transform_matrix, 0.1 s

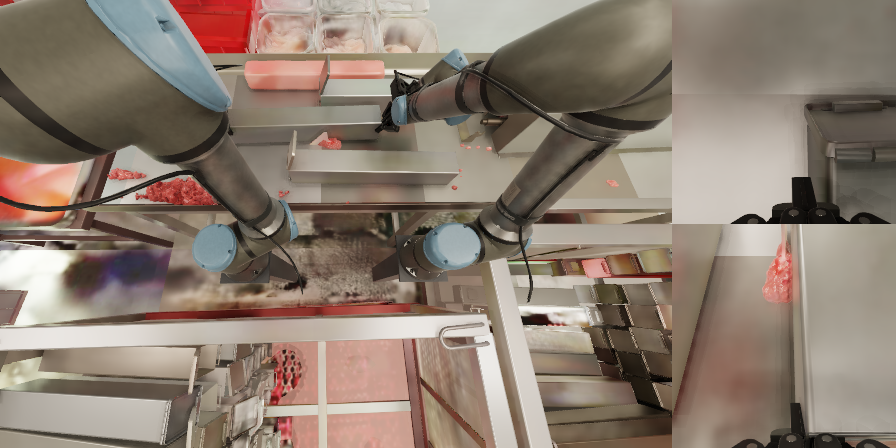R 497 -177 67, -3 60 -80, 100 3 -1, 4. L 464 389 92, 0 1 -100, 100 2 0, 0. Camera -112 -1 768, 30 -1 -95, -1 -100 1
right matrix: -0.015 0.999 -0.029 0.497 0.800 0.029 0.599 -0.177 0.599 -0.014 -0.800 0.067; gripper: 0.004
left matrix: -0.021 1.000 -0.002 0.464 1.000 0.021 0.007 0.389 0.007 -0.002 -1.000 0.092; gripper: 0.000

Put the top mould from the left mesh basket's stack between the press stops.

right matrix: -0.004 1.000 -0.009 0.498 0.806 0.009 0.592 -0.178 0.592 -0.005 -0.806 0.078; gripper: 0.000
left matrix: 0.000 1.000 -0.002 0.476 1.000 0.000 0.007 0.388 0.007 -0.002 -1.000 0.094
